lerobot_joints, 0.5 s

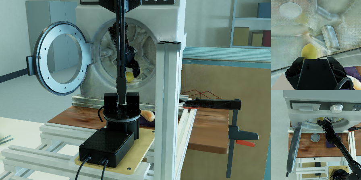R joints 22 5 23 -20 39 50, 343 108 148, 47 -5 -88, -23 -97 -7, 50. Camera -623 -256 392, 90 32 -29, 33 -94 0
{"j1.pos": 22.1, "j2.pos": 5.2, "j3.pos": 22.8, "j4.pos": -20.5, "j5.pos": 39.1, "j6.pos": 49.7, "grip.pos": 98}

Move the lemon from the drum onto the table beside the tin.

{"j1.pos": 23.0, "j2.pos": 10.5, "j3.pos": 19.3, "j4.pos": -22.5, "j5.pos": 36.8, "j6.pos": 52.1, "grip.pos": 100}
